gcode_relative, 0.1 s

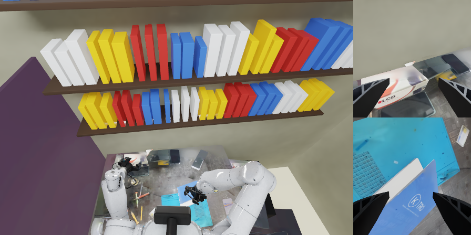R 279 -102 91, -8 34 -94, 30 91 30, 71. L 469 301 196, 79 -24 -57, -26 -96 3, 90. Camera -51 -19 1253, 67 3 -74, 5 -100 0

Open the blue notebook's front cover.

T1 G91 G1 X7.6 Y2.9 Z10.7 A0.0 B0.0 C0.0 S70.3
